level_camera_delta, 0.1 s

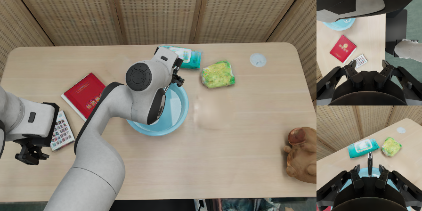R 42 747 419, 29 83 48, 85 1 -52, 64. L -304 585 130, 1 100 -3, -6 -3 -100, 85. Camera 884, -1 93 36, 100 1 0

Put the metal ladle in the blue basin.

R490434480497500501521
